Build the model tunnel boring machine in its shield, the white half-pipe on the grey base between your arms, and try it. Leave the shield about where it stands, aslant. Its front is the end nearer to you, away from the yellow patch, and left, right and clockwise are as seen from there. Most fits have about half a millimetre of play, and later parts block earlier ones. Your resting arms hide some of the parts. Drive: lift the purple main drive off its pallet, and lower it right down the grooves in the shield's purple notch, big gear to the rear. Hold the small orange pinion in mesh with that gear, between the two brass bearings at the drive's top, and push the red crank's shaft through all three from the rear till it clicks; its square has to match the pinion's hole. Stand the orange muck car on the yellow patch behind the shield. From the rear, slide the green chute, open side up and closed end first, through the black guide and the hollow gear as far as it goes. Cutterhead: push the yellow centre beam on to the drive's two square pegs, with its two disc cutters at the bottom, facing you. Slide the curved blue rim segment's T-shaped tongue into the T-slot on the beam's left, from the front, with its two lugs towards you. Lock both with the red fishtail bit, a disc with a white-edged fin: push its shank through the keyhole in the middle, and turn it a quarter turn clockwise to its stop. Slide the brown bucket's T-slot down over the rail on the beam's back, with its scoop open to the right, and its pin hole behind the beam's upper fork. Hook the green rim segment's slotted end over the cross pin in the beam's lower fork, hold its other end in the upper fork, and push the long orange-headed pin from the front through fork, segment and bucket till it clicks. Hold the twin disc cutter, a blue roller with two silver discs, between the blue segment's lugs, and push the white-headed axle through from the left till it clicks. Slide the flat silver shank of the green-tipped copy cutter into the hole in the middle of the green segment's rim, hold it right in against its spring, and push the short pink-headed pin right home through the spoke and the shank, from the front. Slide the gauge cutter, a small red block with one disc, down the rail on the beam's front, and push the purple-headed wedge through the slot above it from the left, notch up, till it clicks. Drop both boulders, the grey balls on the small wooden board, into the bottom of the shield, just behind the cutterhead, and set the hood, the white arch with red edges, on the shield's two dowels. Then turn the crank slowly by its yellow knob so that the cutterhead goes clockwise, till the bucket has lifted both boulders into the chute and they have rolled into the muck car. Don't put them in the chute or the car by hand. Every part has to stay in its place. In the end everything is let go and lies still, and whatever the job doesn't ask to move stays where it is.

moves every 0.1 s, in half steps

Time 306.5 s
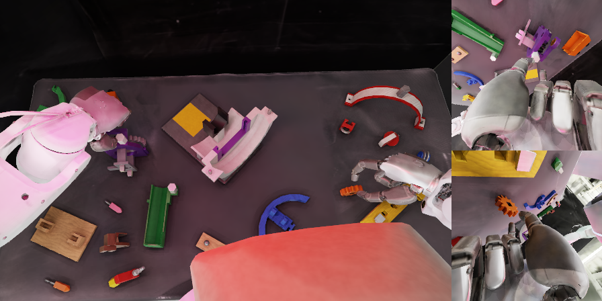C568 R580679299440580493515502401025e641594226 L442653324479597514525492597026e399588229

L508494497499560516500
L503502494501560510500
L499508494504562504500
L495512492502556502500
L495514494500550500500
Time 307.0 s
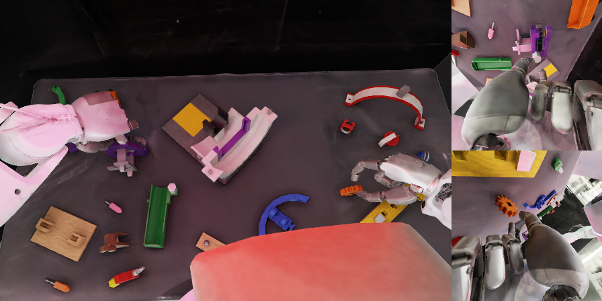C568 R580679299440580493515502401025e641594226 L442654323484595527573493568026e399587229

L494520499498534500500
L494524503496518500500e508486525
L498516502498508500500e506484519
L499496506
hold
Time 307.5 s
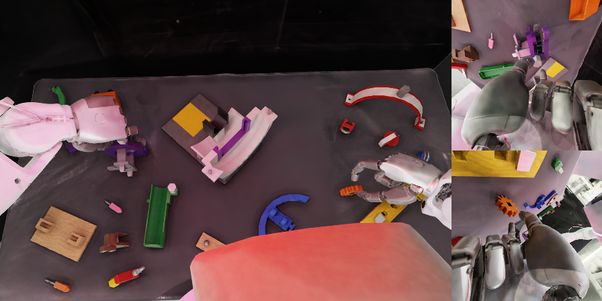C568 R580679299440580493515502401025e641594226 L441657324488595528581493558026e401586233

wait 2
L500512502
L499522506
L498524504
L498520504
L500514504e507482517
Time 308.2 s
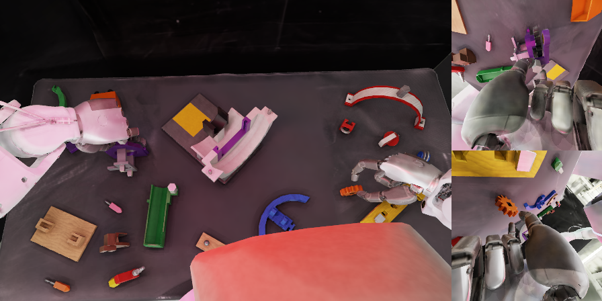C568 R580679299440580493515502401025e641594226 L440663325488595528581494558026e401587235

L500510502e507476517
L500498504500500500491
L502500500498500500491
L500502498500500500489
L500502498500500500493
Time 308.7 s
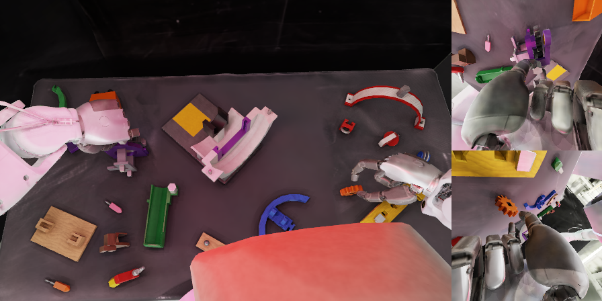C568 R580679299440580493515502401025e641594226 L440663325488595527581494558017e402584237

L500502498500500500493e503480508
L500502498500500500493e505476510
L498500502500500502494
L498502498
hold
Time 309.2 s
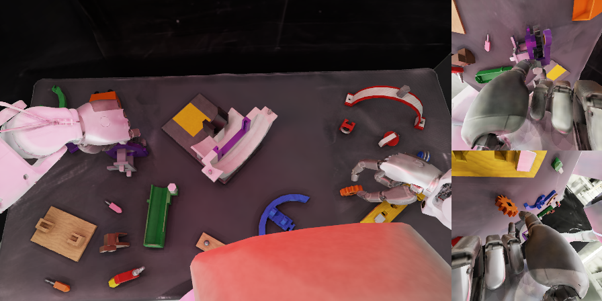C568 R580679299440580493515502401025e641594226 L441663325488595528581493558016e403581238

hold
hold
L500480500
L500458500
L524434502501490492490
L544422498499480486490
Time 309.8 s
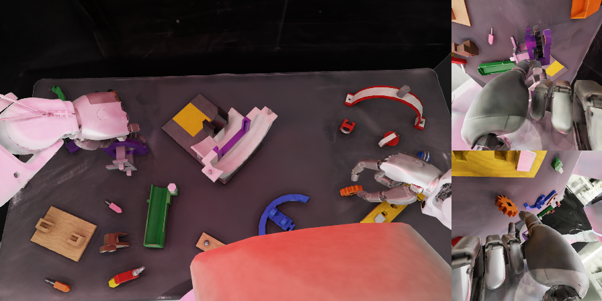C568 R580679299440580493515502401025e641594226 L444654324489596525578493563016e402578236

L566416498494476481490e497470490
L583416497488472479490e504470502
L593416498486472481490
L597420496486474481490
L595430498487476485490
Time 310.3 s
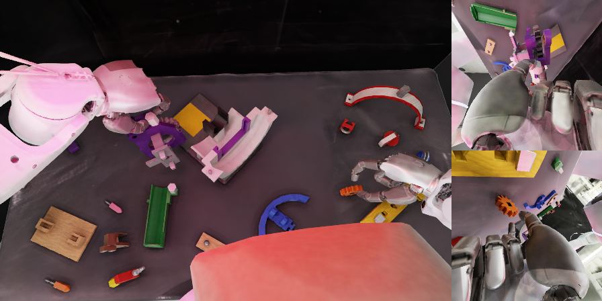C568 R580679299440580493515502401025e641594226 L466633322502599511557490582016e404573238

L586440499487476491490
L592448504490476497490
L596456508492476501490
L599474513497474508490
L601486517503472514490
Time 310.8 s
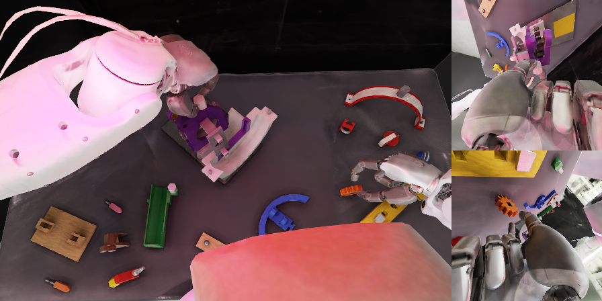C568 R580679299440580493515502401025e641594226 L491623325498600504534497594016e414568252

L591506516509474517490
L579522519512476519490
L547534510509486513490
L520538502505496506490e529492519
L504522502e514488505
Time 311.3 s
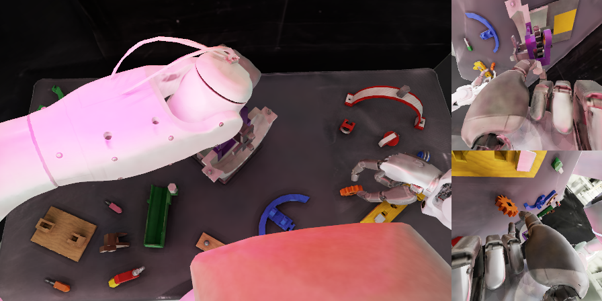C568 R580679299440580493515502401025e641594226 L505630327485598509521494598016e428567264

L504500502
L500496502
hold
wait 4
L500498500
L500496498
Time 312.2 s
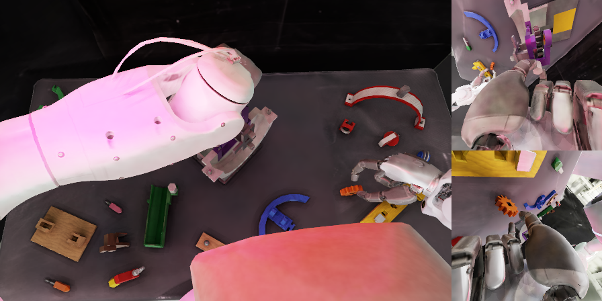C568 R580679299440580493515502401025e641594226 L505629327485598510520493598016e428566264

L500500498
L500506500
L500508500e508482501
L500506500e508478499
L500504500
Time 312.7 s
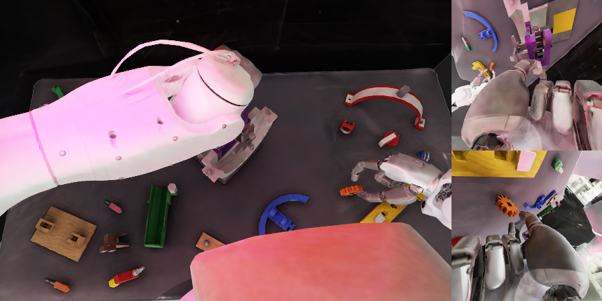C568 R580679299440580493515502401025e641594226 L505631327485598510520493598016e429563264

L500508498
L498506496
L496504496e502482496
L496504498e506478497
L500506498
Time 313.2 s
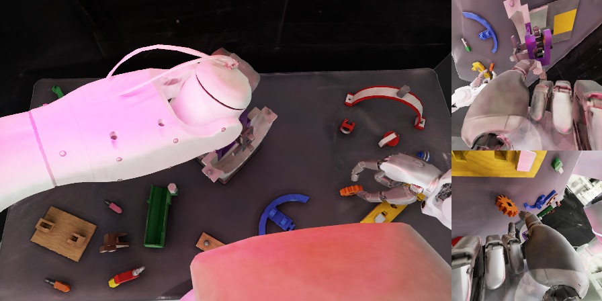C568 R580679299440580493515502401025e641594226 L504632327485598511520492598016e430561264

L502508500
L502508502496500502490
L504506502496500504490e520482506
L504506500e520478504
L504504500498500502490
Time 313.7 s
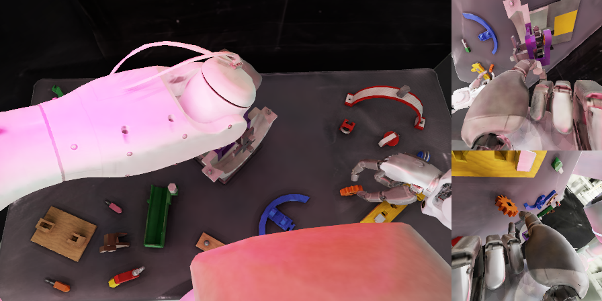C568 R580679299440580493515502401025e641594226 L505633327484598509520495598016e433559265

L502506502496500502490
L504506502
L504506502498500504490e520482504
L504506502e524478502
L504504502498502502490
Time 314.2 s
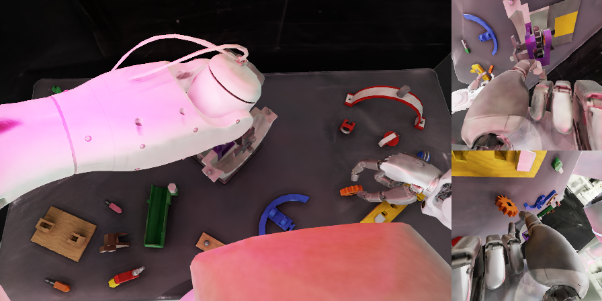C568 R580679299440580493515502401025e641594226 L506635328481598506520497598016e437556266

L502506500
L500508500
L500508500e514484499
L500508500e518480500
L500506500
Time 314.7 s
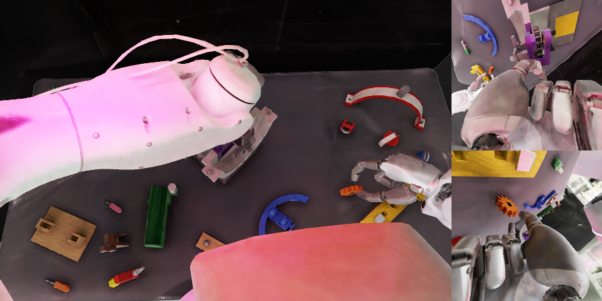C568 R580679299440580493515502401025e641594226 L506637328481598506521498598016e439554266

L500506500
L500506500
L500506498e516484499
L500506498e518480498
L502506500
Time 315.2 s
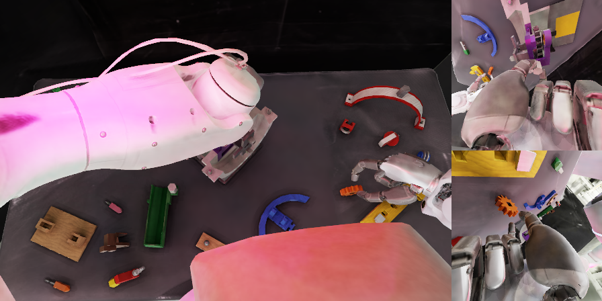C568 R580679299440580493515502401025e641594226 L506638328481598506521498598016e441551266

L500508500
L500506500
L500506500e516486499
L500508500e520482500
L500506500
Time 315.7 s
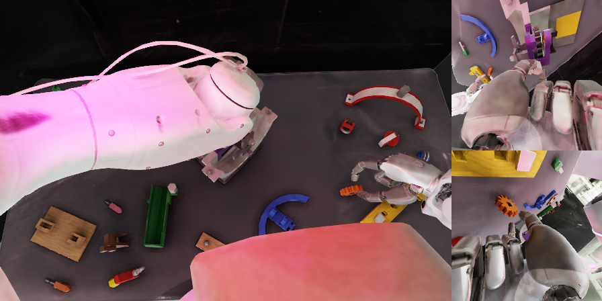C568 R580679299440580493515502401025e641594226 L506640328481598506521498598016e444550266

L500506498
L500506498
L500506500e518488500
L500508500e522484500
L500508500
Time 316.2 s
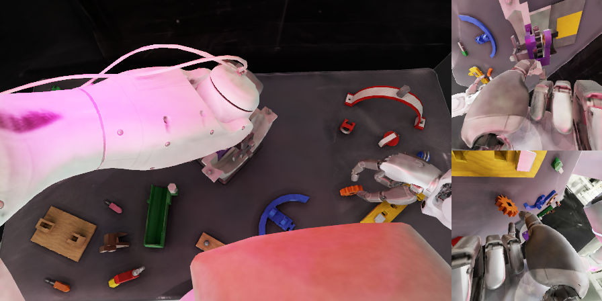C568 R580679299440580493515502401025e641594226 L506641328481598506521498598016e447548266

L500508500
L500508498
L500508498e518488500
L500508500e522486498
L502504500
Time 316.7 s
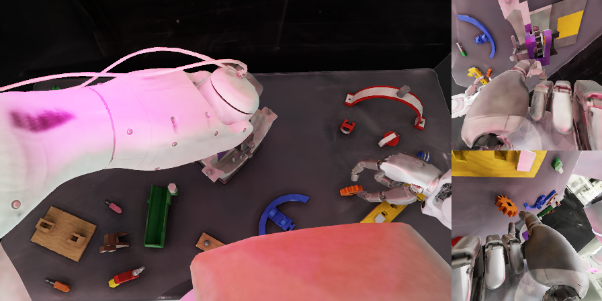C568 R580679299440580493515502401025e641594226 L506643328481598506521498598016e449547266

hold
L500500500
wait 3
L500502500500500500514
L500500500
L498498500500500500510
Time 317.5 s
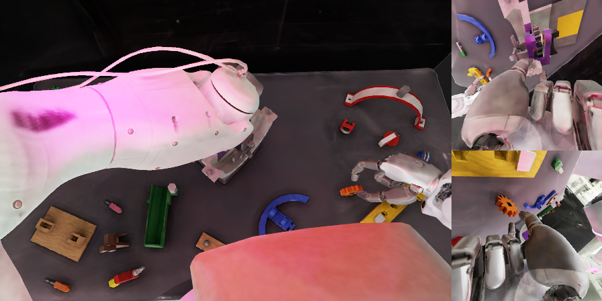C568 R580679299440580493515502401025e641594226 L506643329482598507521497598024e450546265

L494498497e513484493
L496476498e513472485
L500456500
L487454485484488495500
L477456468469478491500
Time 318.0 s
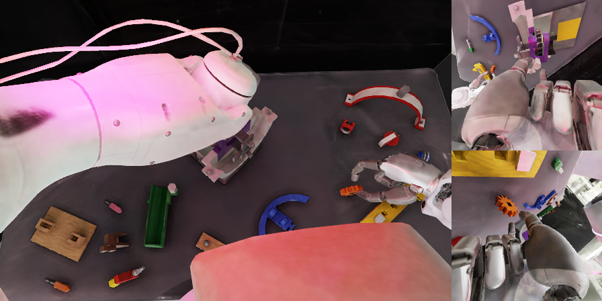C568 R580679299440580493515502401025e641594226 L504634326484599497515506599026e448541262

L469474459461466487500e478482478
L466492453459458484500e477490484
L462508447457454482500
L463516443458450480500
L465524441462448479500e473496484
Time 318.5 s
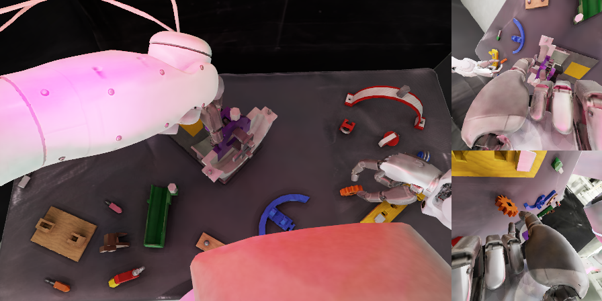C568 R580679299440580493515502401025e641594226 L495635312511590457478544587026e440540257

L467528443464446479500e479492482
L465532445468440479500
L463540441468436479500
L463542441470434481500e466502479
L463544441471430483500e476496478
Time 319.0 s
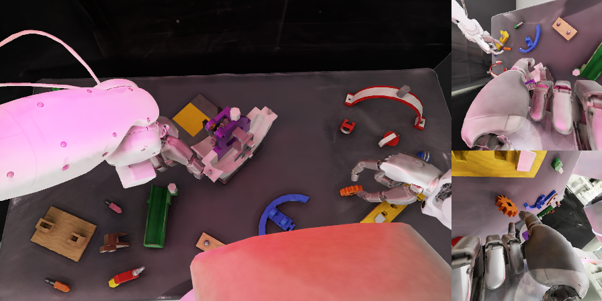C568 R580679299440580493515502401025e641594226 L485645296556569453448573545026e430541252

L465542445473430488500
L465542445473430490500
L466540447470428493500e479502482
L468536449470428497500e493494487
L464534451470430501500
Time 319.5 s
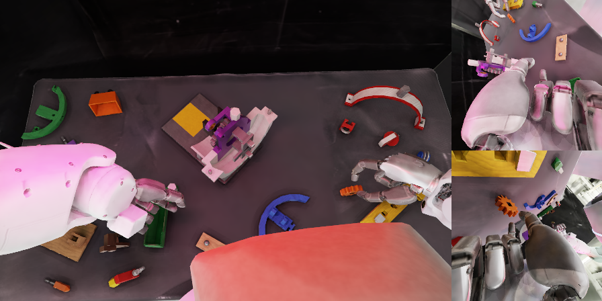C568 R580679299440580493515502401025e641594226 L476655282582556485442580484026e423542247

L464534449470430503500
L464534447465432507500e489504489
L464534447463434507500e498500498
L462534449463434511500
L460534448461436511500
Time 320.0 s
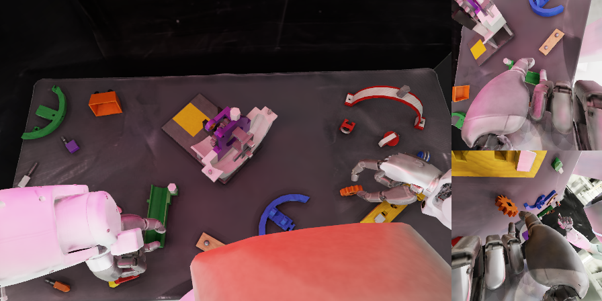C568 R580679299440580493515502401025e641594226 L466665268575563518466560428026e418545243

L462532453459440508500
L462532457457442508500e492518505
L465530463461446509500e495518510
L467528467463452509500
L468530471463456507500
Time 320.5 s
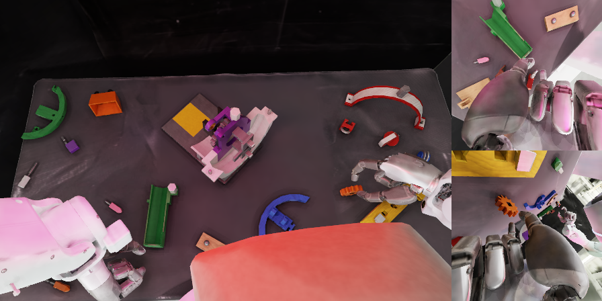C568 R580679299440580493515502401025e641594226 L456673258557578526508526404026e415551244

L470530473465460505500
L470536475465462505500
L468544477465462505500
L475542482476474502500
L483540488486486501500
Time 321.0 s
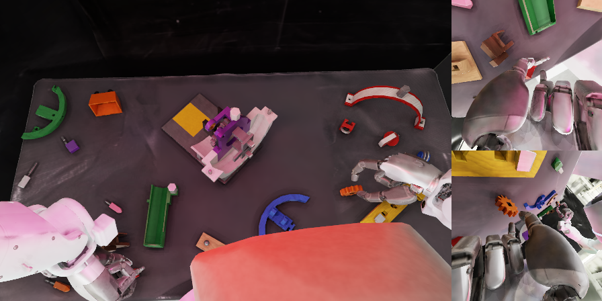C568 R580679299440580493515502401025e641594226 L448684253547586519536501407026e413561249

L492522495494494501500
L500504496
hold
hold
hold
R504508500501500494500 L498512500
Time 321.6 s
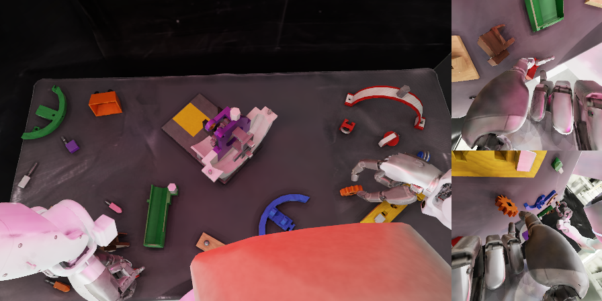C568 R580679299441580493514502401025e641594226 L447686253546587519538500407026e413563250

R508518501501500488500 L494522499
R508516501501500488500 L494522497
R506512501503500490500 L498518498
R504510500503500494500 L498514500500502500500
R502506500500500496500 L498510500
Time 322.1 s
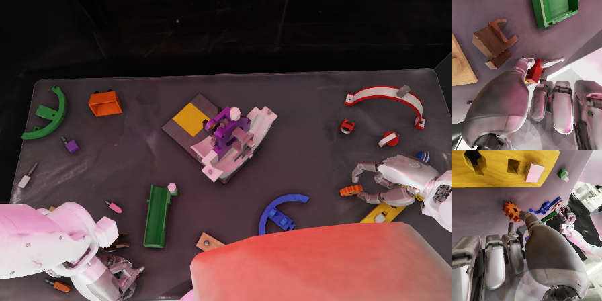C568 R582683299448585494514502401025e641594226 L446691253546587518537500407026e413567252

R500504500500500498490 L500506500500500500490
R498502498500500500490 L500502500500500500490
R498500498500500500491 L498502500500500500490
R498500500500500500495 L498502500500500498494
R498500500500500500491 L500502500500500498494
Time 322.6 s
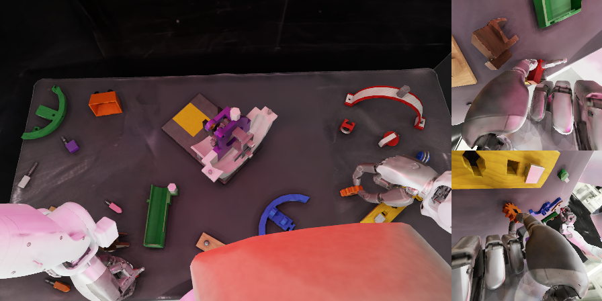C568 R581683299448585494514502401012e641594227 L446691253547587518537499407015e414568252

R498500498500500500491 L500504500500500500495
R500500498500500500491 L498504500500500500495
hold
L500500500
hold
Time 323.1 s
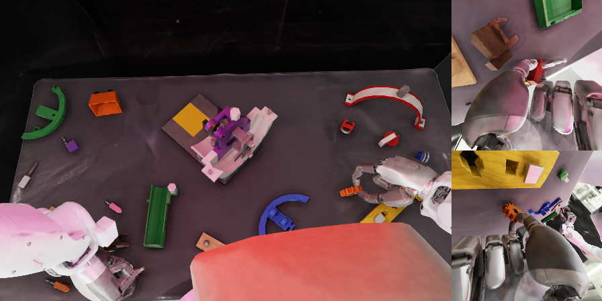C568 R581683299448585494515502401012e641594226 L446691253547587518537499407015e414568252

L498498500
hold
hold
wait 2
L505474506502500500490
L509448513506500503490
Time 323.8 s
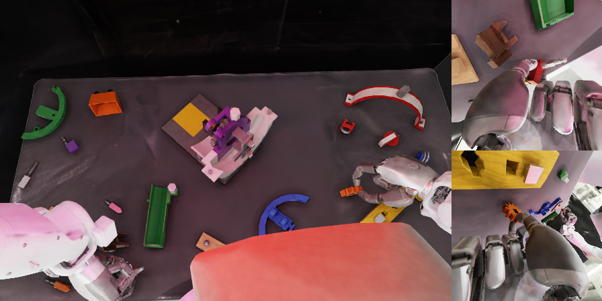C568 R581683299448585494514502401012e641594226 L446687253546587519537500407015e413564250

L516438542520504504490
L525434562532508507490
R492476501500498500491 L528440575536508507490
R484452503498496500491 L525450580538508507490
R453436512498490502491 L526454593543508508490
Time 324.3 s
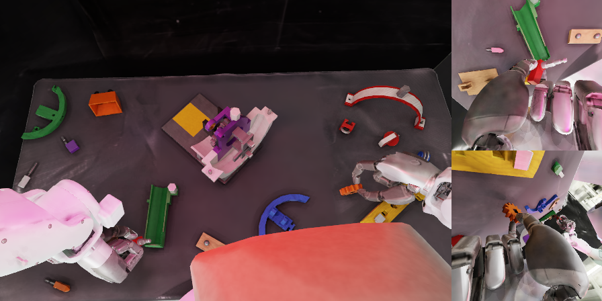C568 R578677299448585492517501402012e641592226 L453672271543580542530531410015e414551244

R424428516498482502491 L527456605547510508490
R404426518498478502491 L527460609547510508490
R396426519498476502491 L527462609547508510490
R392426519498474500491 L527464609547508510490
R390426519498474500491 L527464609547508510490
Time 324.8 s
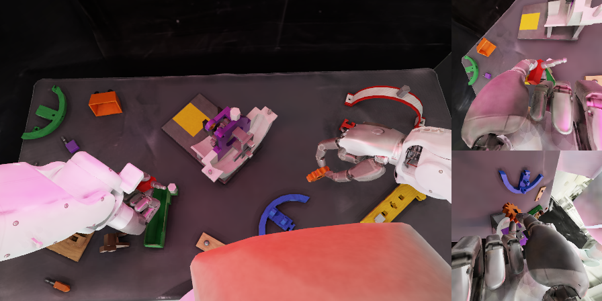C568 R552657304450584479538499408012e637590238 L460661301542557571518571432015e417548246

R388428516498476500491 L527466609549508512490
R388430516498476500491 L527468609549508512490
R388432518498474500491 L529468605549506510490
R388434518498476498491 L531466603549506510490e521530540
R388440518500478498491 L534470595547504510490e523534540
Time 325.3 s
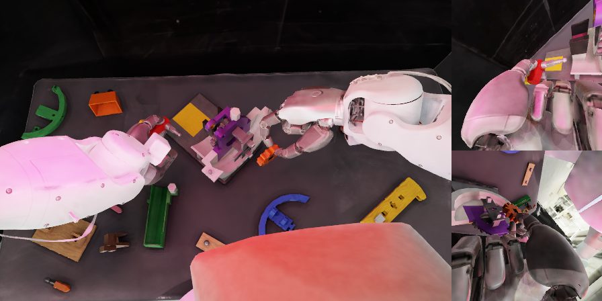C568 R522639309457584467557497418012e621586259 L468651330542523588506596472015e423553255

R392446519502480500491 L537474586543502510490
R398458519502482500491 L540480550531502509490
R406468522502484498491 L542488520522502506490
R414480525502486500491 L528496502512502503490
R420492525502488500491 L515500493
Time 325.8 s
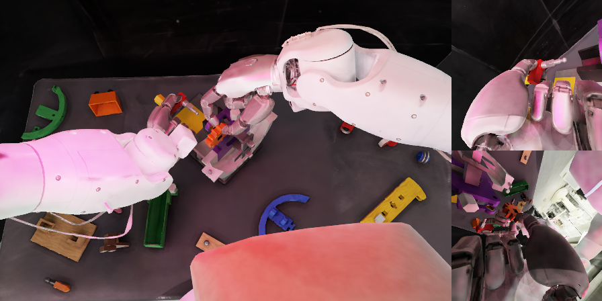C568 R497630316462585463569499427012e600583273 L477647339543505590500600494015e430558262

R454512524500492500491 L506500495
R484526519
R497518512 Le514490505
R498504502 Le514490505
hold
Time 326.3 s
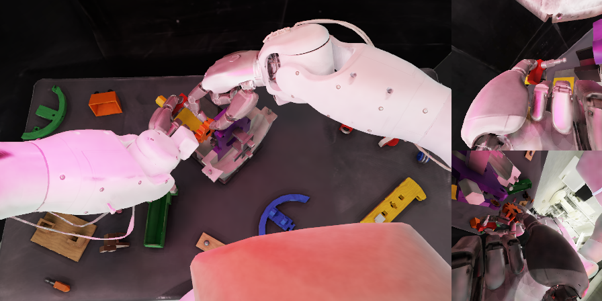C568 R493633320463585462570499429012e592584276 L477647339543505590500600494015e431557263

hold
hold
hold
hold
hold
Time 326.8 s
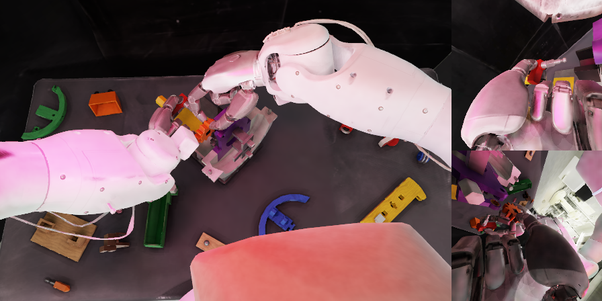C568 R493633320463585462570499429012e592584276 L477647339543505590500600494015e432556263

hold
R500502502
R502502504
R502502504
R502504504
R502506502
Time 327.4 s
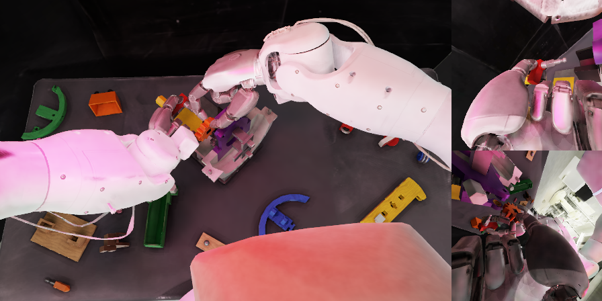C568 R493634321463585462570499429012e592585276 L477647339543505590500600494015e432556263

R504508502
R504508504
R504506504
R502506502
R502506502
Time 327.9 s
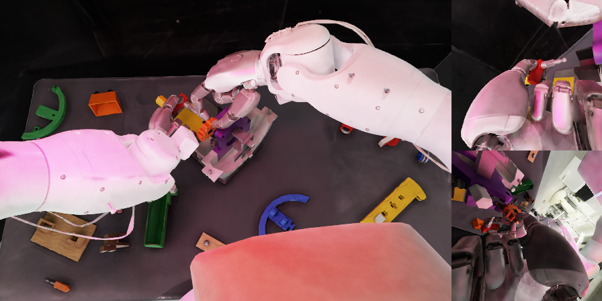C568 R494635321463585462570499429012e592585276 L477647339543505590500600494014e432556263

R504506502
R504506504
R504506504
R502506502
R502506502
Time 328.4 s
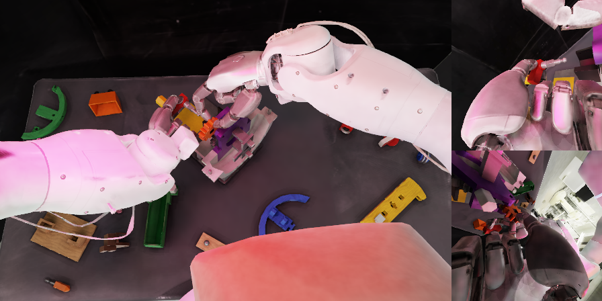C568 R495637322463585462570499429012e592586276 L477647339543505590500600494014e432556263

R504508504
R504508504
R504506502
R502506502
R504506504
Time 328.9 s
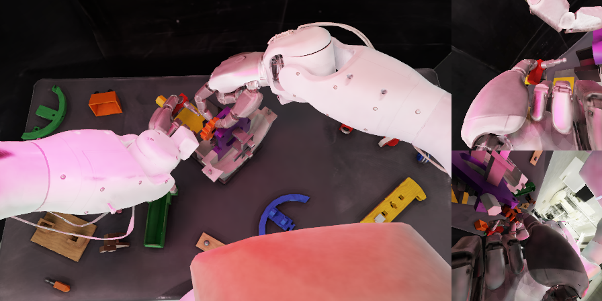C568 R495638323463585462570499429012e591587276 L477647339543505590500600494014e432556263

R504506504
R502506502
R502506502
R504506504
R504506504e500514500
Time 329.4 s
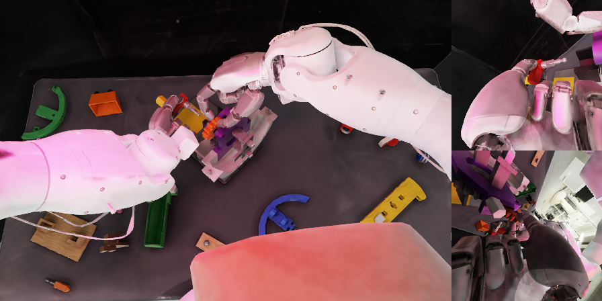C568 R496640324463585462571499429012e591587276 L477647339543505590500600494014e432556263

R502506502e500514500
R504508502
R504508504
R504506502
R502504502
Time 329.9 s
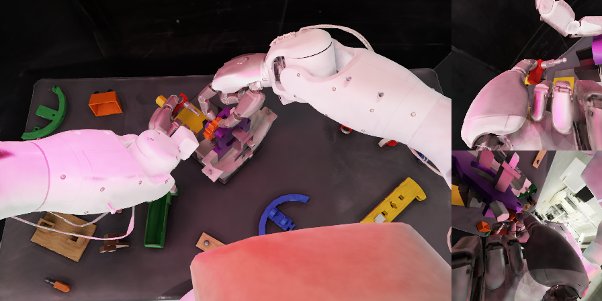C568 R497641325463585462570499429012e591589276 L477647339543505590500600494014e432556263

R502504502
R502504502
hold
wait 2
L502500498
L504500496500500498490
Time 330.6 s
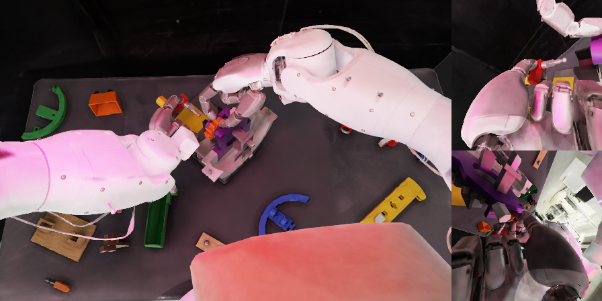C568 R497642325463585462570499429012e591589276 L478647338543505590501600494014e432556263

L504500496
L502500496
L502502496e518488506
L505502494e522486506
L508500495500500498490
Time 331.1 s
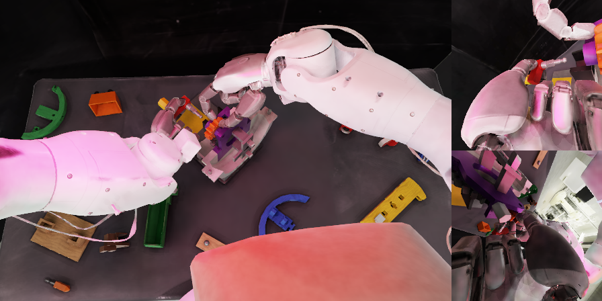C568 R497642325463585462570499429012e591589276 L479647337543504590502600494014e435555264

L504500498
L502500496
L505500494e518490504
L506500495500500498490e524488506
L504500496
